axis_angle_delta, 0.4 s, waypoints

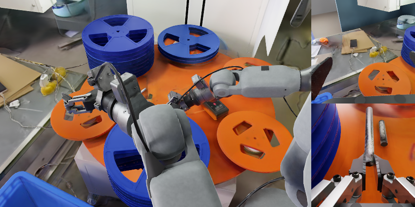R 517 -43 31, 57 60 -56, 72 -69 0, 14. L 547 220 388, 95 -13 -27, -13 -99 1, 100. Camera 102 478 808, 43 -54 -72, -79 -62 -1

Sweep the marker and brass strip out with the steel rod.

right position: -1.2 -2.2 1.5; rotation: 0.08 -0.27 -0.96 8.7; gripper: 0.0
